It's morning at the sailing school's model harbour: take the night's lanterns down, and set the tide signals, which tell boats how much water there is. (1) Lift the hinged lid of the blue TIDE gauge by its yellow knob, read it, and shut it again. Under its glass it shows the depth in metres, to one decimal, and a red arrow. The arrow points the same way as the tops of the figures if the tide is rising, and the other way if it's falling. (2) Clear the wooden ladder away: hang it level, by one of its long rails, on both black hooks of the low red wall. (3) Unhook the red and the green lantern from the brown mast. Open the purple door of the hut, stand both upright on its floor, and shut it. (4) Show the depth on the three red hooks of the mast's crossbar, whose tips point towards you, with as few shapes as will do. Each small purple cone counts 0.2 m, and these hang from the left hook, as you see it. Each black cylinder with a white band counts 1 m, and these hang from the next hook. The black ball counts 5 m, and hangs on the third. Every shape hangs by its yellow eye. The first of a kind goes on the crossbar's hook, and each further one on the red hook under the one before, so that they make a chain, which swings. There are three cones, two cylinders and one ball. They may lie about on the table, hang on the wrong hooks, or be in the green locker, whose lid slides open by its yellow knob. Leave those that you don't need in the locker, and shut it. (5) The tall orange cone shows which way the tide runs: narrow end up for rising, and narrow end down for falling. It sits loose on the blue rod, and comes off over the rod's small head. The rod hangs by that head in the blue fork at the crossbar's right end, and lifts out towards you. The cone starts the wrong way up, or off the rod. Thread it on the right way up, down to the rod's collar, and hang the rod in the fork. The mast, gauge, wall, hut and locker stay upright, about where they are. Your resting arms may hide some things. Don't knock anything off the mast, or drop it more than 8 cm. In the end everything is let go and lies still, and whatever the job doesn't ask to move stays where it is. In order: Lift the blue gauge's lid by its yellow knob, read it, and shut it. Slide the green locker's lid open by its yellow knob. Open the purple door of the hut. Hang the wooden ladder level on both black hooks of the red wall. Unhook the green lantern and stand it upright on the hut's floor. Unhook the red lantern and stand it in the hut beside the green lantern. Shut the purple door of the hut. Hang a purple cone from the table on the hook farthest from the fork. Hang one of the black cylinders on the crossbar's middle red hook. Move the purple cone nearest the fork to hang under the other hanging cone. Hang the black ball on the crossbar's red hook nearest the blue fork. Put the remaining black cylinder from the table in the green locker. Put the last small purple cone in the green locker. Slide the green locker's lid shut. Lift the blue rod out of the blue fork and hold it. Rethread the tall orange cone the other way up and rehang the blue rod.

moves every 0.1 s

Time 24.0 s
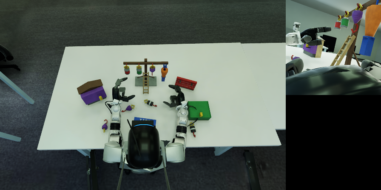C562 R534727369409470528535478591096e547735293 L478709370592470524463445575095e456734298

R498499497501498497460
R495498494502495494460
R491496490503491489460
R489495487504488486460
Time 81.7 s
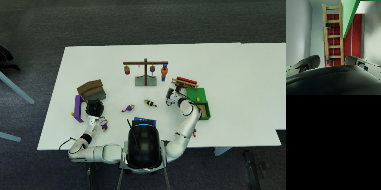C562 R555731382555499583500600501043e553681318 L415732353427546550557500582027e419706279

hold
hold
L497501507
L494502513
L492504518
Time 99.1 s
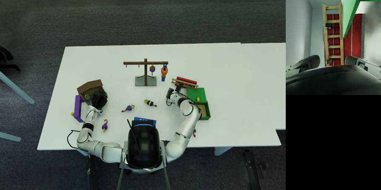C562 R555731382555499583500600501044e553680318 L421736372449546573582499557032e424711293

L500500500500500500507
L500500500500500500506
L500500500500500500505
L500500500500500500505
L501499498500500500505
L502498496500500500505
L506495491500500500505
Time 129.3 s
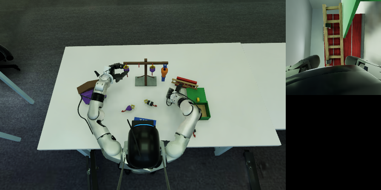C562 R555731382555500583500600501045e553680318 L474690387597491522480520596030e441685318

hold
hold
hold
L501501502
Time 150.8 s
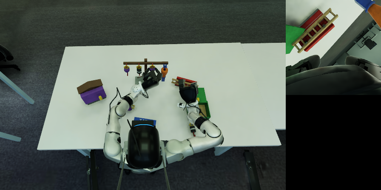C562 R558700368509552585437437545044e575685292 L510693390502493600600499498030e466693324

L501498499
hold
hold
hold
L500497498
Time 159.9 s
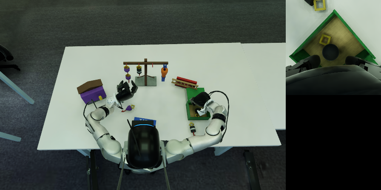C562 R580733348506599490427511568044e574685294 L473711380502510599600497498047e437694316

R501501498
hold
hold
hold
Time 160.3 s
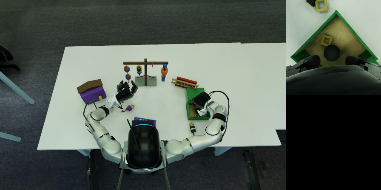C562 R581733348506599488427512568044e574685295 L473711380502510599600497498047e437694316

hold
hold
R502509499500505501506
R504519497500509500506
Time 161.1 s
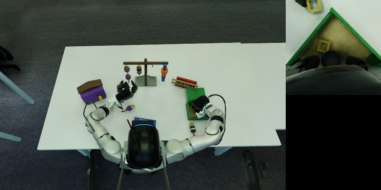C562 R581741347502599488432510573045e575687294 L473711380502510599600497498047e437694316

R503506499500501498478
R502504498500500499478
R501502498499499499484
R501502498499499499492
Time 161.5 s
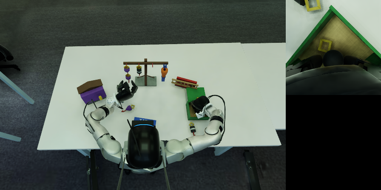C562 R581742347503599489433510573036e575687294 L473711380502510599600497498047e437694316

R501502498499500499492
R501502498499500499492
R501495498
R501488498
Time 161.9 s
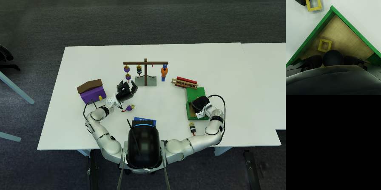C562 R582741347504599488433511573036e575687294 L473711380502510599600497498047e437694316

R500478499
R500470501
R499465502
R498463501
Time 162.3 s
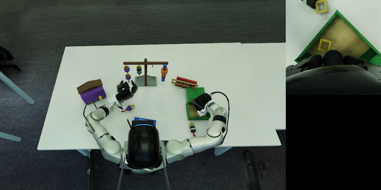C562 R582732346505599487433513573036e575684292 L473711380502510599600497498047e437694316

R499475501
R498487501
R498496502
R498496503
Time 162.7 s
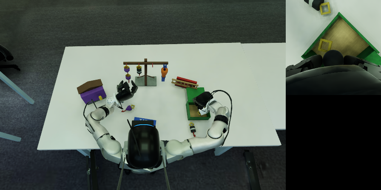C562 R582728346505599487433513573036e575682291 L473711380502510599600497498047e437694316

R498496503
R498496503
R499496502
R500497501
hold
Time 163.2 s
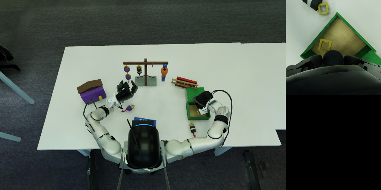C562 R582727347504599488433512573036e575682291 L473711380502510599600497498047e437694316

hold
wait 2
R493499503502498503490
R487498505503496506490
R476496508506493511490
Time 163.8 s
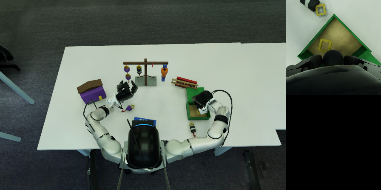C562 R579726348500600491431506572036e575682291 L473711380502510599600497498047e437694316

R468496509507490514490
R462495510508490517490
R459494511508490519490
R458492511508491520490
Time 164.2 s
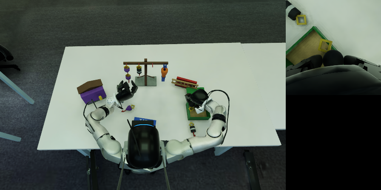C562 R567724351481598499424486564036e575683293 L473711380502510599600497498047e437694316

R458490511508491521490
R459488510508493521490
R459487510508493522490
R461486509508495522490
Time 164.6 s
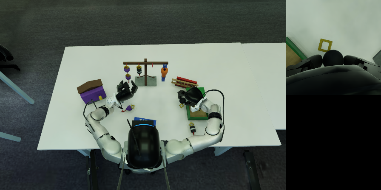C562 R554720354457590505426461555036e574685295 L473711380502510599600497498047e437694316

R462485508508496523490
R463483507507497523490
R462482507506497523490
R464482506506498523490
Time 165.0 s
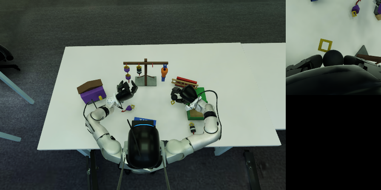C562 R542714357434575510438439549036e574687297 L473711380502510599600497498047e437694316

R466482505506498523490e499511505
R467481504505499524490e499512504
R468477504506500524490
R469473504506500524490
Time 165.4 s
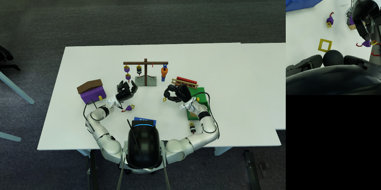C562 R531708358416553514457421545036e573690299 L473711380502510599600497498047e437694316

R472476503505500523490
R474478502503501523490
R476478502503502523490
R478478501502502524490
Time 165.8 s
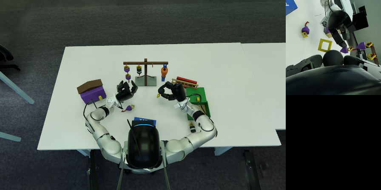C562 R523701360406528518482411543036e572692302 L473711380502510599600497498047e437694316

R480478501501502524490
R482479501500503524490
R484480501500503523490
R486481501500503523490
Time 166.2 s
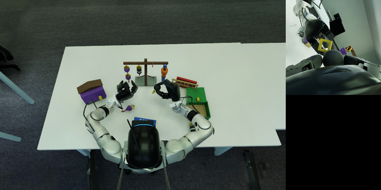C562 R517694361403501522509410543036e569695305 L473711380502510599600497498047e437694316

R487481501499503523490
R490482502498504523490
R491483502497504522490
R493485503496504522490
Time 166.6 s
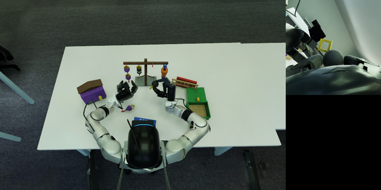C562 R515688362407475529536418545036e566698308 L473711380502510599600497498047e437694316

R494487504496504522490e489518508
R495489505495504522490e488521507
R497487506496505522490
R497488506495505521490
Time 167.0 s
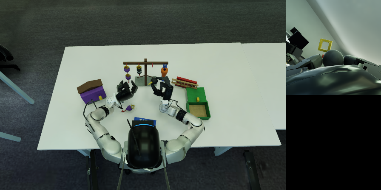C562 R513686365419455538559435548036e562704311 L473711380502510599600497498047e437694316

R498492506494505520490
R499496507493505520490e483520506
R498498508492504520490e481523505
R500499510492505520490
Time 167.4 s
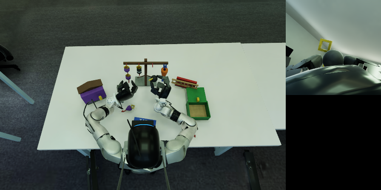C562 R513687368433443548574455550036e556710313 L473711380502510599600497498047e437694316

R500497510493505519490
R499501510491505519490
R498502509491504519490e474518502
R496503509491504519490e472519501
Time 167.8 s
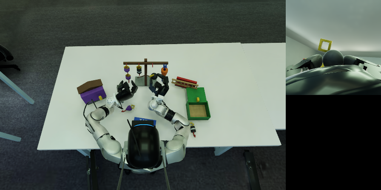C562 R513689374454437562586485549036e547715315 L473711380502510599600497498047e437694316

R496504509491504518490
R498501509492504517490
R497504509491503518490
R494504509490502518490
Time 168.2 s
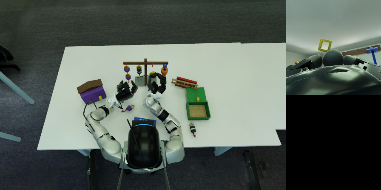C562 R512692378472438573589512544036e537719315 L473711380502510599600497498048e437694316

R495504508490502517490
R497500504495501510490
R496498503496501510490
R494497503497500510490e479500498
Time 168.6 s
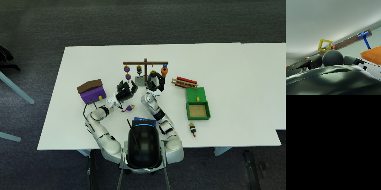C562 R512695381485444581586533539036e529721315 L473711380502510599600497498048e437694316

R492496502497499510490
R492493502497499510490
R492492503497499511490
R491493501497498510490
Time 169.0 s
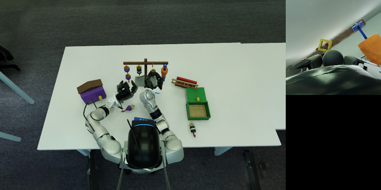C562 R511696383494449586580549535036e523719315 L473711380502510599600497498048e437694316

R492493500499498508490
R492491500499498507490
R491489499501498504490e486496498
R492490497502498501490e489498498
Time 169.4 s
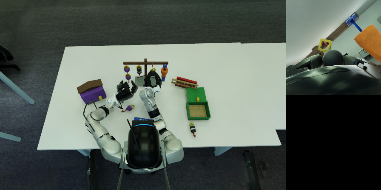C562 R511697385498454589574559532036e519718314 L473711380502510599600497498048e437694316

R493488496505498497490
R493487496506498497490
R492487495506498497490
R492488495505499497490
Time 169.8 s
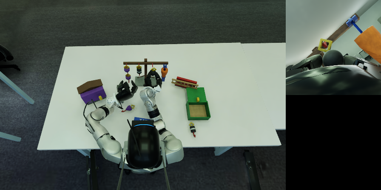C562 R511696384498453588574559533036e518718314 L473711380502510599600497498048e437694316

R493491496504499498490
R495494497
R497496498
R498498499
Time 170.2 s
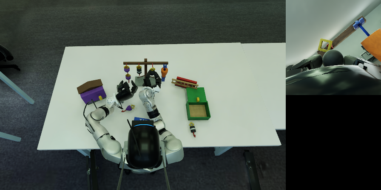C562 R510694384497451587575557535036e518718314 L473711380502510599600497498048e437694316

hold
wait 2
R500499501505497502490
R499498502509493504490
R499498504508494504490
